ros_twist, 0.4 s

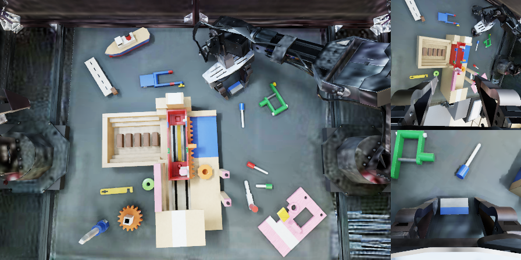R 213 -119 12, -42 -29 -86, -56 83 -1, 60. L 59 255 393, 12 -49 -86, 19 -84 50, 61. Camera 0 1 699, 12 0 -99, 1 -100 0

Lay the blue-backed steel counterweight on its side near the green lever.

right_twist: {linear: {x: -0.001, y: 0.000, z: -0.005}, angular: {x: -0.01, y: 0.01, z: 0.00}}
right_gripper: {position: 0.061}
left_twist: {linear: {x: 0.000, y: 0.000, z: 0.000}, angular: {x: 0.00, y: 0.00, z: 0.00}}
left_gripper: {position: 0.061}
